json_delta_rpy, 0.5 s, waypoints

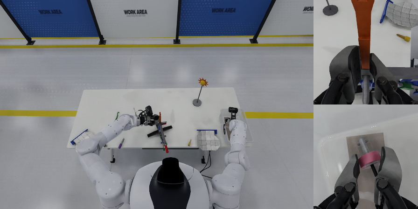R 606 -544 36, 66 -13 -74, -19 -98 0, 28. L 507 51 226, 25 -93 -28, -97 -26 1, 11. Camera -94 26 1335, 55 3 -84, 2 -100 -3

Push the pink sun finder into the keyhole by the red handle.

{"right": {"position": {"x": -7.5, "y": -1.1, "z": 48.6}, "rotation": {"roll": 0.0, "pitch": -0.3, "yaw": 0.1}, "grip": 0.00}, "left": {"position": {"x": 0.2, "y": 0.3, "z": 0.1}, "rotation": {"roll": 0.2, "pitch": 0.2, "yaw": -0.1}, "grip": 0.00}}
